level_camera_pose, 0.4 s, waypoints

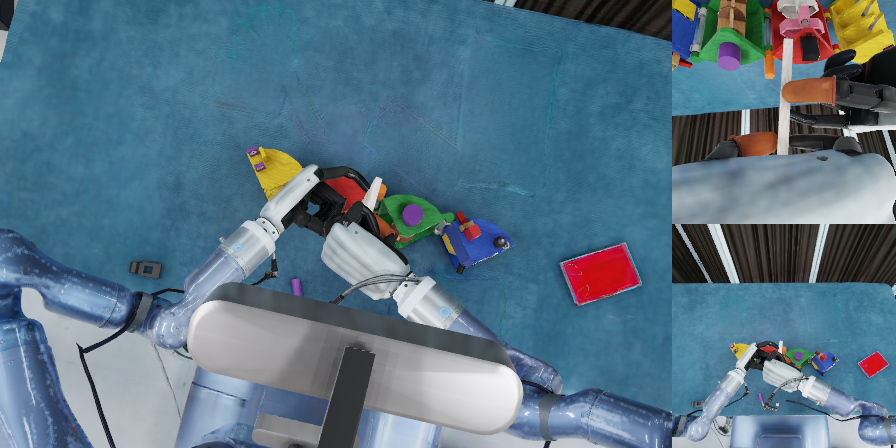R 40 809 165, 15 66 74, -96 -8 26, 8, tips 4 104 103, -7 114 130, -13 79 74, -29 85 66, -47 88 59. L 33 850 176, 96 -7 -27, 28 19 94, 62, tips 0 91 125, 14 146 136, 23 76 92, 36 81 76, 55 87 71. Camera 1103, 0 98 18, 100 0 0
R510702291515566574404492526008t500500500i500500500m500500500r500500500l500500500 L508712294596493473528519594062t500500500i500500500m500500500r500500500l500500500

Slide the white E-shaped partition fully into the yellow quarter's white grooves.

R510702291515566574404491527000 L508712294596493473528519594084t501495504i499507499
